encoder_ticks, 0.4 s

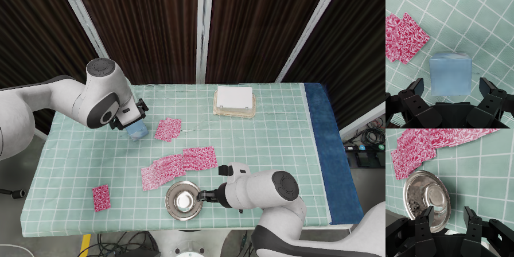R joints -70 49 67 -159 -68 164 8, 312 -24 72, -5 50 -86, 9 -86 -50, 47. L joints -128 -31 132 -124 37 140 74, 556 284 91, 0 0 -100, -64 77 0, 85. Camera 214 13 892, 39 5 -92, 12 -99 0
1254,2606,2816,237,1278,3909,2143,47,596,1698,3547,637,2464,3637,2892,85

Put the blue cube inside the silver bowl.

1042,2661,2966,195,1386,3773,2012,47,577,1677,3570,640,2488,3654,2875,85
